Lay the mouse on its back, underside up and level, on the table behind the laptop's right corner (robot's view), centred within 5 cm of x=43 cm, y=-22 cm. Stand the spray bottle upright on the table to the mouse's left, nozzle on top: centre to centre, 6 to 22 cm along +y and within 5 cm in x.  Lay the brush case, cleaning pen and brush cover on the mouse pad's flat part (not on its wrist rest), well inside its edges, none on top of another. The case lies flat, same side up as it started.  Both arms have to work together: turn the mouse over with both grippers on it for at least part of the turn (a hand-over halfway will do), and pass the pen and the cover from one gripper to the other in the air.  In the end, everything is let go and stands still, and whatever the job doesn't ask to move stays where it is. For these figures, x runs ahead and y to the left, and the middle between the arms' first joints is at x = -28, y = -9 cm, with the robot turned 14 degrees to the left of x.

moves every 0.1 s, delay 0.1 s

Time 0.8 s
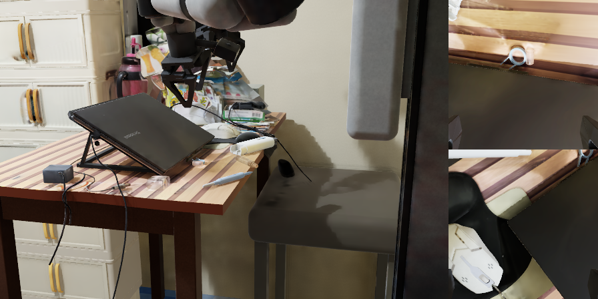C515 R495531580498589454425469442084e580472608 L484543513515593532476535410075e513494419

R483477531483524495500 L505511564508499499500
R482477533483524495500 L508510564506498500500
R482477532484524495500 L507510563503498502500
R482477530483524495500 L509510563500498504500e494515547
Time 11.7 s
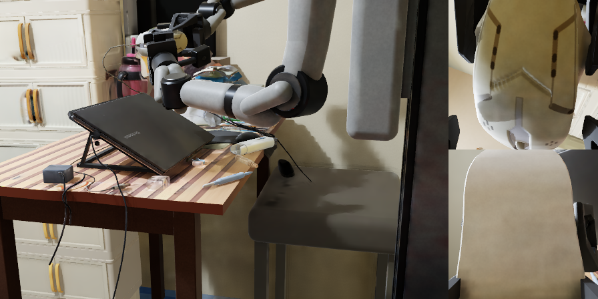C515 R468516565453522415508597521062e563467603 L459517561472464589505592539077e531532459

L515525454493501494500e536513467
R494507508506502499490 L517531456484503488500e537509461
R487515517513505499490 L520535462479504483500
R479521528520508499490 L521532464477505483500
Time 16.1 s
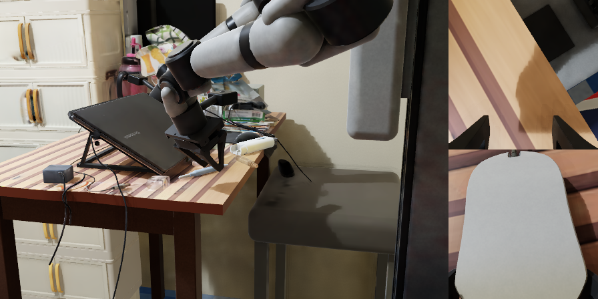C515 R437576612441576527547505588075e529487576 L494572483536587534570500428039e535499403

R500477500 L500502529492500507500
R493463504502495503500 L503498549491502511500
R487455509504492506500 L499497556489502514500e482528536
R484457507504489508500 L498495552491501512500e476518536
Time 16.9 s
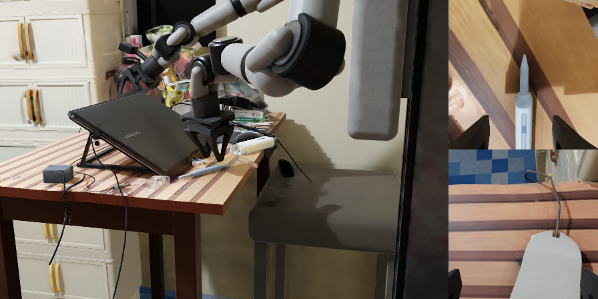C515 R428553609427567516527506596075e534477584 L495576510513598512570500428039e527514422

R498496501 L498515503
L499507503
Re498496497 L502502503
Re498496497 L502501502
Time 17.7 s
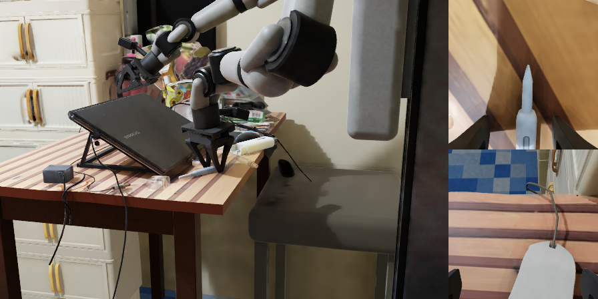C515 R428551610426566515524504597075e534474584 L494581510512599511570499429039e525513423

L502500501
L502500501
hold
hold
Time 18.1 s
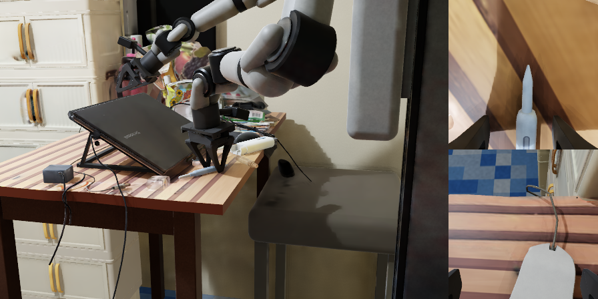C515 R427550610426565515524505597075e534474584 L494581510512599511570500429039e525513423

hold
hold
R500500500500500500465 L503499500500501500461
R500500500500500500465 L505497500500501500461
R508496491497495504479 L504497500500501500476
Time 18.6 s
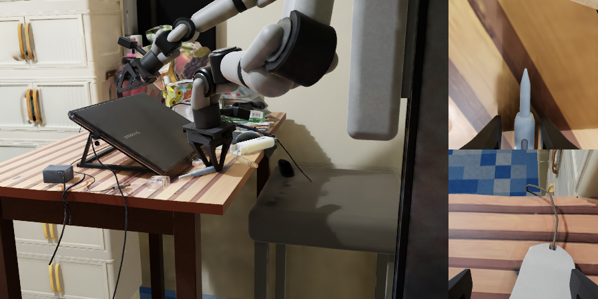C515 R427550611426565515524505597051e535474585 L495580511513599511570499428017e525513423

R516492483494490508500 L502499499500500500490e493491498
R527490480492487510500 L499484499500499500490e488483496
R533487484492486512500 L495468497500499500490
R537490477490484513500 L482453509507495495490
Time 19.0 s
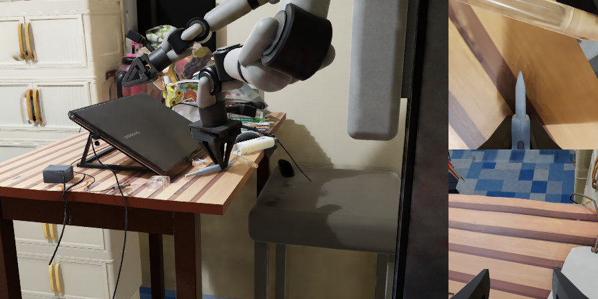C515 R432544600416555495505517598039e544471592 L498578512514598513569499428011e523510423

R537491473489483514500 L479450521514492486490
R537490472490483514500 L476454527517490483490e486495507
R538490472490482513500 L481458532519491480490e486498512
R538489469490481514500 L475459532520489481490
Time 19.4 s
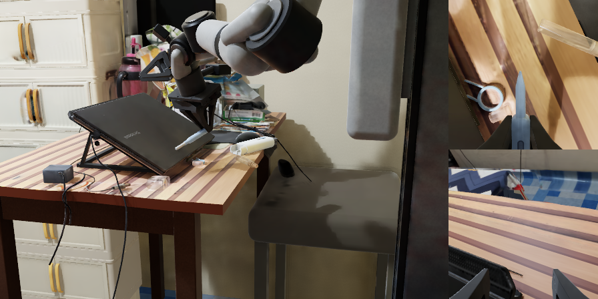C515 R446538587412532465475531592039e558469599 L490559520532588535577497437011e519509424

R537489469490482514500 L471456532520488482490
R537491467490482513500 L479457534521490480490
R537490467490481514500 L481460534521490479490e493511524
R534490467490482513500e513517503 L479459533521490479490e492508525
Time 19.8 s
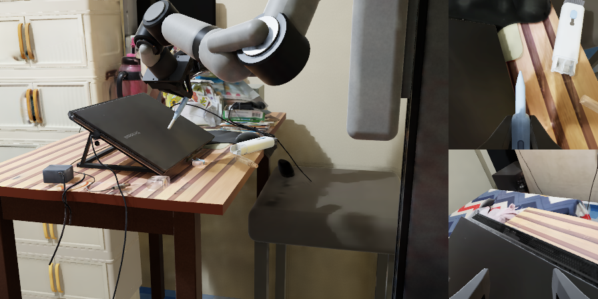C515 R460531573421505439444534575039e565471601 L480542534544562565586492449011e517514433

R531491469490484512500e511519502 L474456532520489481490
R522490469492486511500 L474454531520489482490
R515494471494489508500 L479458531519490482490
R500493472497494504500 L483469525515492484490
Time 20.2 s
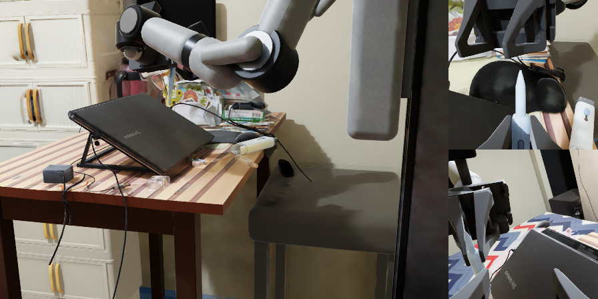C515 R470526561437484424424531557039e567477602 L470525547545528585589481459011e515518444

R489492471498497502500 L486474520512494488490
R484493474 L492484510507497494490
R484494477 L497493502503499498490
R490496486 L498498499
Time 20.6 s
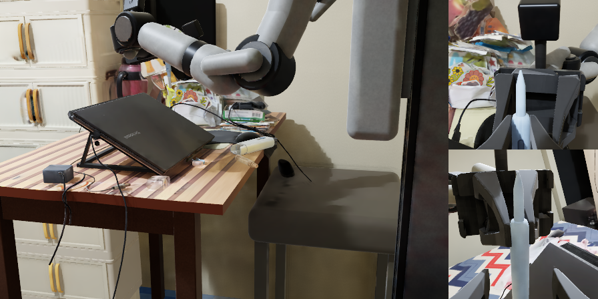C515 R467523551440480423421531553039e564480601 L466517554542509590589475461011e515521453

R497498494 L499499498
R500501498 L499498499
L499498499
L499498499
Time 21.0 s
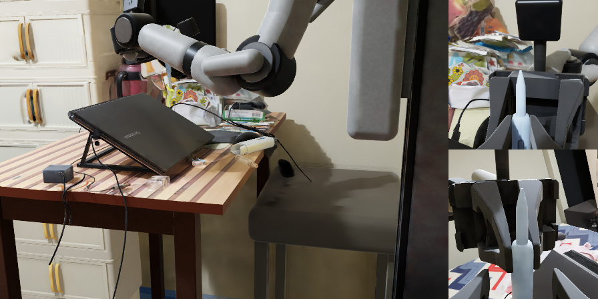C515 R465522549441479422420530552039e563481600 L466518554542509591589474462011e515521453

L499498499
hold
hold
hold
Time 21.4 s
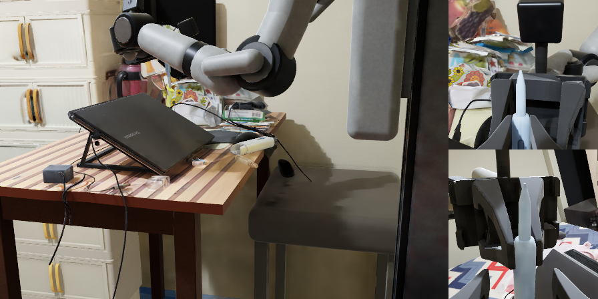C515 R465522548441480422421530553039e563481600 L466517554541508591589474462010e515521453

hold
R500502502501500500461
R501504504501500501461
R501504504501500500476
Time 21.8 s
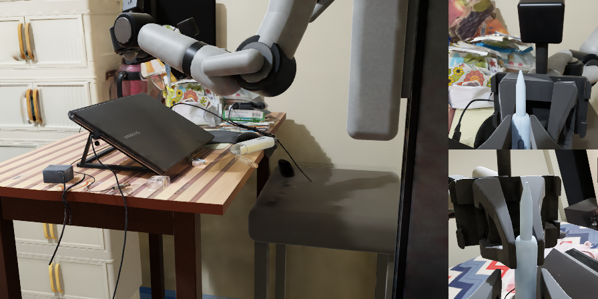C515 R465523548441480422421530553017e563481600 L466517554542508591589474462010e515521453

R502504502500499500489
R501503502500499500489
R501503502500500500490
R501503502
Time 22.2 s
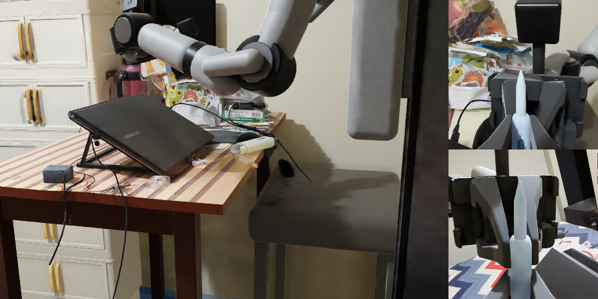C515 R465523548441480422420530553011e563481600 L466517554542508591588474461010e515521453

R502503502
R501503502
R501503502
R501502502
R500502502
R501502502
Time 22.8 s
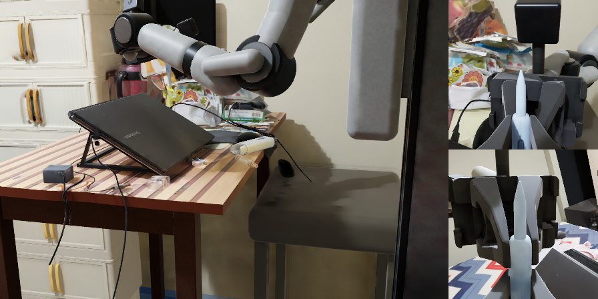C515 R465523548441480422420529552011e563481600 L466517554542508591588474461011e515521453

R501502502 L500500500500500500540
R500502502 L500500500500500500540
L500500500500500500534
R500496497 L502501501499500500514
R500496497 L502501501
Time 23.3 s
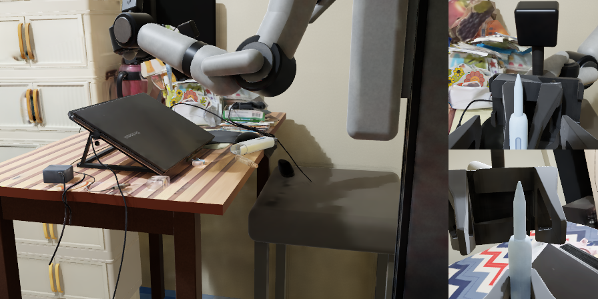C515 R465524550440481422421530553011e563481600 L465517553541508591589474462052e515521453

R500497498
hold
hold
R508504511503500498490 L495499488
R516509523505500496490 L489498475
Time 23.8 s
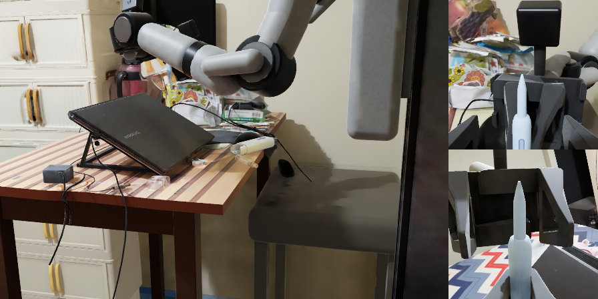C515 R466524550440481422421530553011e564480600 L465517553541509591589474463052e515521452

R522517533513501488490 L487504459496500502500
R522522536520502482490 L492509452491501505500
R521520539524503481490 L499519448484500508500e501482453
R519518539524503481490 L503527447480500510500e504478448
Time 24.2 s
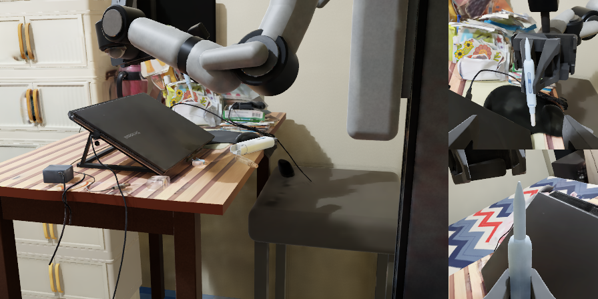C515 R475533561439509421427534560011e570469602 L461520537539520590591475466052e516518442

R518519536524503481490 L505531447478500510500
R517520534524503481490 L505533448478499510500
R513518530525502483490 L504535448478499511500
R509516528526502483490 L504540448477499511500e512474462
